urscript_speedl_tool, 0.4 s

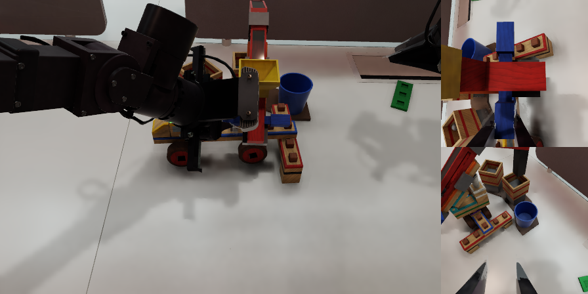R 269 302 466, -64 62 45, 58 2 81, 26. L 17 388 414, 58 68 45, -3 57 -82, 16. Camera 533, 2 74 68, 100 -2 0

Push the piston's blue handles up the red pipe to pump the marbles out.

speedl(in_tool([0.000, 0.000, 0.000, 0.00, 0.00, 0.00]), a=5) # right
rq_move(177) # right
speedl(in_tool([0.000, -0.026, 0.001, -0.01, 0.00, -0.01]), a=5) # left
rq_move(255) # left
